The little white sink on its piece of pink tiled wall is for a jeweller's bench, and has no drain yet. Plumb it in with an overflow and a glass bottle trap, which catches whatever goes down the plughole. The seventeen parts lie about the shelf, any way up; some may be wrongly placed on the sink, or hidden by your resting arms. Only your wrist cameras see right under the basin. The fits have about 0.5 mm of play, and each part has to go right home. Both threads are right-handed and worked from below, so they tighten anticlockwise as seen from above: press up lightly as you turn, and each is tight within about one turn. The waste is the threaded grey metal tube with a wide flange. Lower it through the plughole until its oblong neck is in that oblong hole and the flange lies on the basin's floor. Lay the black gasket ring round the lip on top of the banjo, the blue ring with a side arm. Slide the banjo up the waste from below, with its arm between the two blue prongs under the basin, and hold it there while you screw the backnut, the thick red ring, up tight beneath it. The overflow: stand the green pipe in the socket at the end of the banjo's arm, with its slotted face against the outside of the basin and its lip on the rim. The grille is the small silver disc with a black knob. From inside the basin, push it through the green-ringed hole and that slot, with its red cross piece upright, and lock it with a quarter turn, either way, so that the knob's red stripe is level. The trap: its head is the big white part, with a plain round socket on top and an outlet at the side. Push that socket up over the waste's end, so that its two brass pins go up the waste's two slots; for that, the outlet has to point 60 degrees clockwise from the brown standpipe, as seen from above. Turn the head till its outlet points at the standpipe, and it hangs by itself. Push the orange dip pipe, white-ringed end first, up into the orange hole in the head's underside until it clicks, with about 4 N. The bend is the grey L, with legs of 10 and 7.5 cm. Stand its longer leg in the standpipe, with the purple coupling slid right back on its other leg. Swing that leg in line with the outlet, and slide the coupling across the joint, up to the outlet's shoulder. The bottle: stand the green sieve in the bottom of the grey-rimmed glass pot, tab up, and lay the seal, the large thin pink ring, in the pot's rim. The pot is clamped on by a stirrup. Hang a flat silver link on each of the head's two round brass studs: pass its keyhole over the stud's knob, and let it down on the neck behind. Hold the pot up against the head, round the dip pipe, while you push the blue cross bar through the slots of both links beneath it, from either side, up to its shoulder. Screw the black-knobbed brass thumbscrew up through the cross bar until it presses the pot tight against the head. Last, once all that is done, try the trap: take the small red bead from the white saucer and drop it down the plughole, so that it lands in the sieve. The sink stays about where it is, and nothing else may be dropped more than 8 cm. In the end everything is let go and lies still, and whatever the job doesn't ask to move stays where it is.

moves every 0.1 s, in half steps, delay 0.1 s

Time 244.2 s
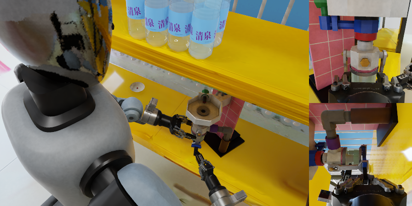C546 R542714393468499595498600500010e548656254 L548706407594529481481499402060e388667417

R503498503e510492504
R500498497
R501498493
R500498492
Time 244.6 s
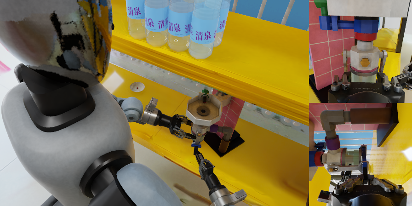C546 R542714393468499595498600500010e548656255 L548706407594529481481499402060e388667417

R499498493
R499498496
hold
hold
